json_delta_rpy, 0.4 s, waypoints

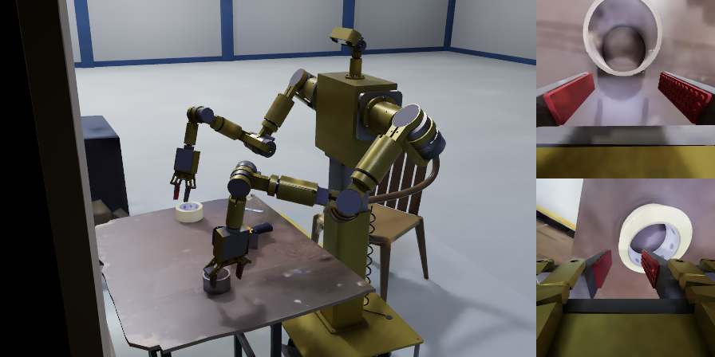R 603 -303 77, 25 21 -94, -64 77 0, 42. L 595 335 46, 7 -24 -97, -97 -25 -1, 81. Camera 948 1675 882, -32 -88 -34, -94 34 0

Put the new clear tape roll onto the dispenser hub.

{"right": {"position": {"x": -0.1, "y": -0.4, "z": -0.2}, "rotation": {"roll": -0.2, "pitch": 0.1, "yaw": -0.1}, "grip": 0.53}, "left": {"position": {"x": -2.3, "y": 16.4, "z": 28.9}, "rotation": {"roll": 0.0, "pitch": -0.4, "yaw": 0.3}, "grip": 1.00}}
